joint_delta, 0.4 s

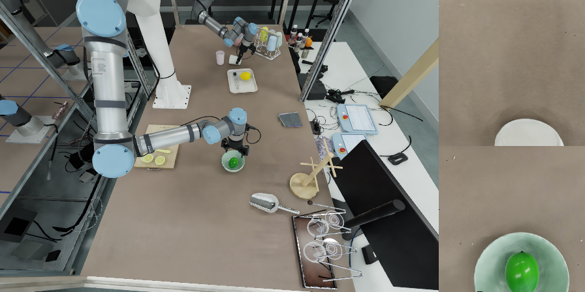R joints 64 -91 102 -78 129 -35, 480 -592 119, 0 0 -100, 93 -36 0, 88. L joints -53 -114 -81 -85 -135 -23, 503 453 29, -34 7 -94, -19 -98 -1, 87. Camera 448 -1142 1009, -5 56 -83, 100 5 -3

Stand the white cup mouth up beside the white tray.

L558651375178670278499
